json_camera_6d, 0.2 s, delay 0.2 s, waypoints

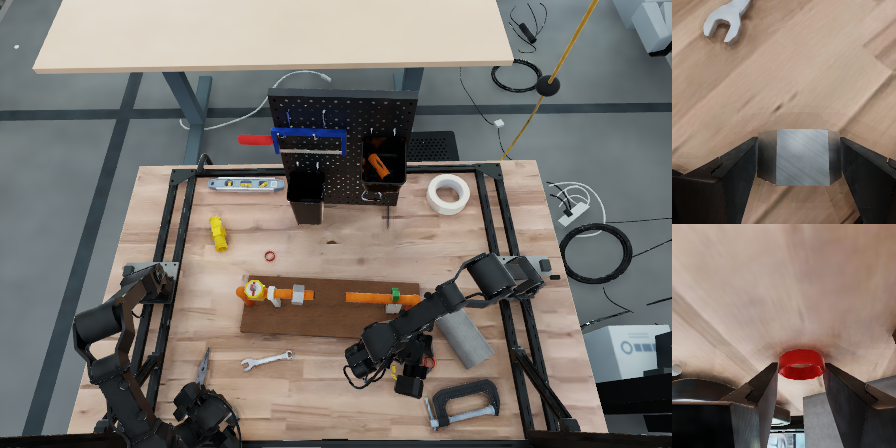R 226 334 960, 61 49 63, 26 -87 42, 28. L -248 436 915, 38 8 92, 70 63 -34, 48. Camera 1029, -3 -45 -89
{"right": {"position": [0.226, 0.334, 0.960], "rotation": [-0.749, 0.086, 0.657, 0.265, -0.870, 0.416], "gripper": 0.028}, "left": {"position": [-0.248, 0.436, 0.915], "rotation": [0.605, -0.773, -0.188, 0.698, 0.629, -0.341], "gripper": 0.048}}

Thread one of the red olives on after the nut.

{"right": {"position": [0.226, 0.331, 0.954], "rotation": [-0.748, 0.086, 0.658, 0.264, -0.871, 0.414], "gripper": 0.016}, "left": {"position": [-0.248, 0.435, 0.913], "rotation": [0.606, -0.773, -0.188, 0.696, 0.630, -0.345], "gripper": 0.029}}
